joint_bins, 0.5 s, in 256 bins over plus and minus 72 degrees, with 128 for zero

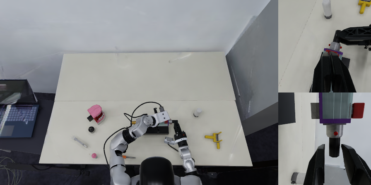R joints 7 -18 10 -20 -78 1 2, 318 -140 107, 98 21 -3, 1 9 100, 23. L joints -71 22 -36 -5 -24 70 -36, 326 -75 163, 30 -71 -64, -95 -26 -15, 0. Camera -9 57 1138, 45 0 -89, -2 -100 -1

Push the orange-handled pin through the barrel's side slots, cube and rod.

137 129 130 121 125 129 126 72 133 143 135 107 121 135 121 100
